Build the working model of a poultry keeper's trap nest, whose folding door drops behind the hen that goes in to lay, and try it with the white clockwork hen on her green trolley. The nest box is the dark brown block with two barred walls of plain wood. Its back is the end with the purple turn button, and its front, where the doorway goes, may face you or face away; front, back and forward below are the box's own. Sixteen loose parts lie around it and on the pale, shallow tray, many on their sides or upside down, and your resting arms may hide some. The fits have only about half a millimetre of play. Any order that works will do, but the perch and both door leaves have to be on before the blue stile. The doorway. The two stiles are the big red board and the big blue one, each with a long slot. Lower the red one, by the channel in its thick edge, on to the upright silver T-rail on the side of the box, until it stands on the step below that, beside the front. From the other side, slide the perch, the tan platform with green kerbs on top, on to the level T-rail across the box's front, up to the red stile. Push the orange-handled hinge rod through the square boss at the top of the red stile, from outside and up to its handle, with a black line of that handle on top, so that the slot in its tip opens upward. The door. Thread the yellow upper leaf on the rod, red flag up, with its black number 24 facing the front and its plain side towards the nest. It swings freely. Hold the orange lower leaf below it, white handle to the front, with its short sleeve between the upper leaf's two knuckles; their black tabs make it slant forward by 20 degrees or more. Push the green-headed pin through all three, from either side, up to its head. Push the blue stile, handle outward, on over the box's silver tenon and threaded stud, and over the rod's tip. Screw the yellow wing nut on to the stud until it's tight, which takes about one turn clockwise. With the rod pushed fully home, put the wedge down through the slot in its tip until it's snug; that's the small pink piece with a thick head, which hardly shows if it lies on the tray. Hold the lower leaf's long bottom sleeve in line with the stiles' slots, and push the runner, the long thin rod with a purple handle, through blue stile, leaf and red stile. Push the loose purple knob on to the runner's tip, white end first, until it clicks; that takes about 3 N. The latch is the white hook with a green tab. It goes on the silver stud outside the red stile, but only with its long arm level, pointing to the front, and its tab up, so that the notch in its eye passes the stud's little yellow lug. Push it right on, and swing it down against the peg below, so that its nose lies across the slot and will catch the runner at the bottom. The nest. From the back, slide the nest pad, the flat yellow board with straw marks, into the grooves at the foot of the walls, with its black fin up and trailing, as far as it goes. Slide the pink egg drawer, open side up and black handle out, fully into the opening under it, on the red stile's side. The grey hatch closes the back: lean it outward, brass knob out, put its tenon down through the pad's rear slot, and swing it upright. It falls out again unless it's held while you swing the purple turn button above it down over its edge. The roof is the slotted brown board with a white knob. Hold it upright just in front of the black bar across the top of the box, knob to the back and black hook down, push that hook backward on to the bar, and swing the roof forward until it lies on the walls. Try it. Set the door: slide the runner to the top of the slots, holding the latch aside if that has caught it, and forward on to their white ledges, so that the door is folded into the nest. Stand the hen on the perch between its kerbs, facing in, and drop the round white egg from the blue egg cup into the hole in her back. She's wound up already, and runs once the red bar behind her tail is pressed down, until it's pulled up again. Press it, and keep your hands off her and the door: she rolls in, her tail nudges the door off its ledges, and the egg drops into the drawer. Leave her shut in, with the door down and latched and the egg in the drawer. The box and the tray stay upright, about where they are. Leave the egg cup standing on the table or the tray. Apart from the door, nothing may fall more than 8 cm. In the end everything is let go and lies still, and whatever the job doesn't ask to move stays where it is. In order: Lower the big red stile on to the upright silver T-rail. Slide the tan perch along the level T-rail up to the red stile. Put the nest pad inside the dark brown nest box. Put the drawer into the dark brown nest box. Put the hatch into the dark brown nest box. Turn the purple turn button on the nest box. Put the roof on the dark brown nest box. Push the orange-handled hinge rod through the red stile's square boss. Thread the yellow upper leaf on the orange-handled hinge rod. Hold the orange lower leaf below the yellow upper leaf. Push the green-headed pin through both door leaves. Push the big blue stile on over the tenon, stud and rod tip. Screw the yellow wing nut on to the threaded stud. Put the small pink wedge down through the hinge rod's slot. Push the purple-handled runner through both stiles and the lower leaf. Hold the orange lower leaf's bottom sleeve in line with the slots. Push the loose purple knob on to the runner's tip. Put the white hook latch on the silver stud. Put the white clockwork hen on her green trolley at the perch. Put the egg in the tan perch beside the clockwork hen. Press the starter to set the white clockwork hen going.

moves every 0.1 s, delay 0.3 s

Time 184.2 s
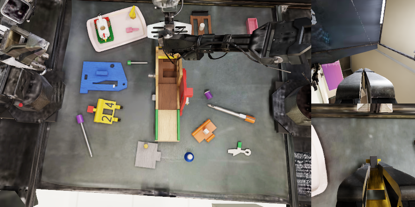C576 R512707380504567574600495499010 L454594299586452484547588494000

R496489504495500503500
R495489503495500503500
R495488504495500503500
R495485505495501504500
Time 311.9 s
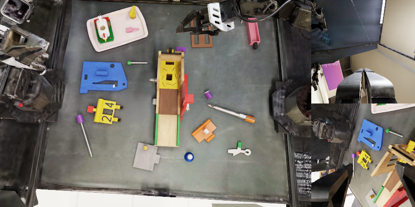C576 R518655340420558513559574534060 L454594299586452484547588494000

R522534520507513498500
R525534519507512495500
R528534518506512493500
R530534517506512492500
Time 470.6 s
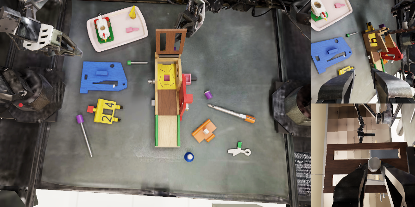C576 R509662337430502429502600500015 L446658326566575503427563526028

L501511502498500504500
L501510502499500504500
L502510502499500504500
L502510501498500504500
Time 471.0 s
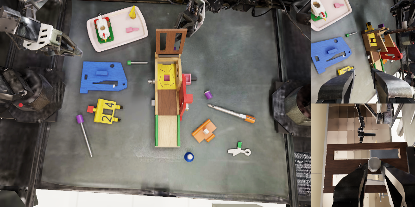C576 R509662337430501429501600501015 L446658326566575503427564526028

L502510501498501504500
L501510501498501504500
L501510502499501504500
L501510502499501504500
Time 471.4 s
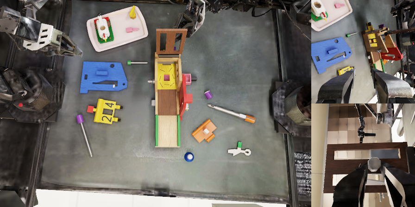C576 R509662337430501429501600501015 L446658326566575503427563525028

L502510502499501504500
L502510502499501503500
L502510502499500503500
L501510503499500504500
L501511502498501504500
L501510501498501504500
L501511502498501504500
L501511502498500504500
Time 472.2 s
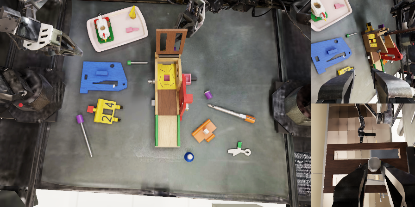C576 R509662337430501429501600501015 L446658326566575503427564526028

L501511503498500504500
L501511503498500504500
L501511502499500504500
L501511502499500504500
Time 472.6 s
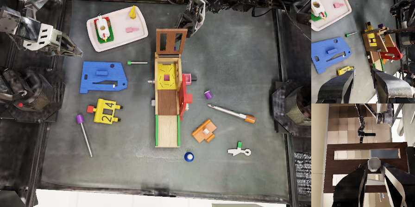C576 R509662337430501429501600501015 L446658326567575503427564526028

L501511502499500504500
L501511501498501504500
L501511501498501504500
L501511501498501504500
L501511502498500504500
L500511502499500504500
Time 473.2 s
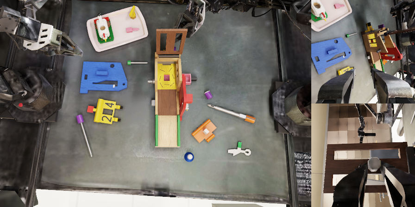C576 R509662337430501429501600501015 L446658326567575503427564526028

R500501505 L500511502499501504500
R500501509 L501511502498500504500
R500500509 L501510501498500504500
R499500506 L501511502498500504500
R499502503 L501510502499500504500
R498502501 L501511502499501504500
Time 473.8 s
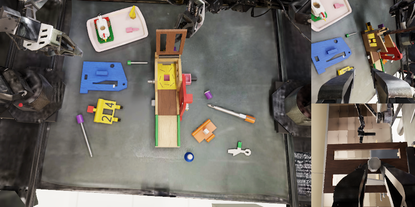C576 R509663338430501428501600500015 L446658326567575503427564526028

R498503499 L501510502499501504500
R498505498 L501510501498501504500
R498506496 L501511502498501504500
R498504496 L501511501498501504500
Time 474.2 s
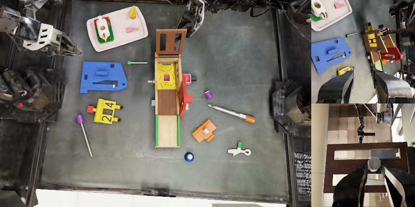C576 R508663338430501429501600501015 L446658326566575504427564526028

R499503499 L501510503499500504500
L501511502499500504500
L501511502498500504500
L501511501498501504500
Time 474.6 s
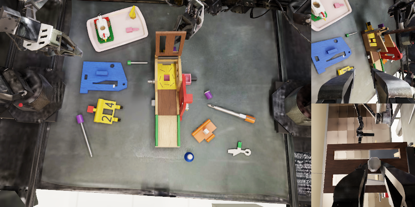C576 R508665337430501429501600501015 L446658325566575503427564526028

L501510502498501504500
L501511502498501504500
L501511502498500504500
L501511502499500504500
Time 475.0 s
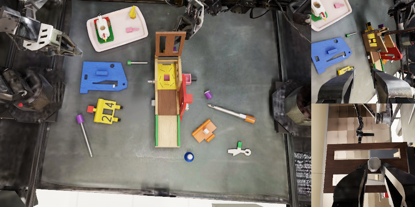C576 R508665337430501429501600501015 L446658325566575503427564526028

L501510502499500504500
L501511502499500504500
L501511501498501504500
L501511501498501504500
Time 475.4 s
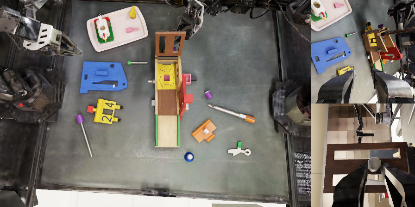C576 R508665337430501429501600501015 L446658326566575503427564526028

L501511501498501504500
L501511502498500504500
L501511502498500504500
L501511502498500504500
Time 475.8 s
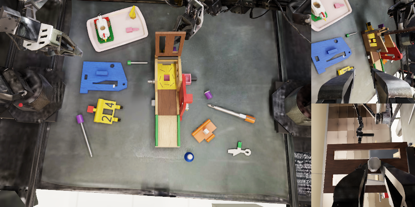C576 R508665337430501429501600501015 L446658325566575503427564526028

L501510502499500504500
L501511502498500504500
L501511502498501504500
L502510502499501504500
L501510502499500504500
L501511502498500504500
